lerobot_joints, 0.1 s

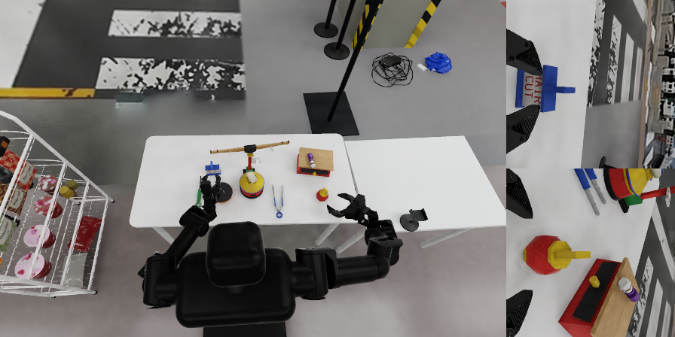R joints -14 -71 64 -54 -73 -34 48, 431 -496 70, 67 56 -48, 63 -78 -2, 84. L joints -5 22 -34 -100 37 16 41, 579 143 116, 94 4 -34, 4 -100 1, 36. Camera -103 -36 1395, 49 -3 -87, -5 -100 1
{"right_j1.pos": -13.7, "right_j2.pos": -71.4, "right_j3.pos": 64.2, "right_j4.pos": -53.8, "right_j5.pos": -72.5, "right_j6.pos": -33.8, "right_j7.pos": 48.3, "right_grip.pos": 99, "left_j1.pos": -5.2, "left_j2.pos": 22.3, "left_j3.pos": -34.5, "left_j4.pos": -99.8, "left_j5.pos": 36.7, "left_j6.pos": 15.6, "left_j7.pos": 40.7, "left_grip.pos": 43}

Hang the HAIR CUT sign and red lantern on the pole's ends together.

{"right_j1.pos": -14.5, "right_j2.pos": -69.7, "right_j3.pos": 64.2, "right_j4.pos": -50.9, "right_j5.pos": -71.1, "right_j6.pos": -34.3, "right_j7.pos": 49.0, "right_grip.pos": 100, "left_j1.pos": -5.2, "left_j2.pos": 22.3, "left_j3.pos": -34.5, "left_j4.pos": -99.8, "left_j5.pos": 36.7, "left_j6.pos": 15.6, "left_j7.pos": 40.7, "left_grip.pos": 43}
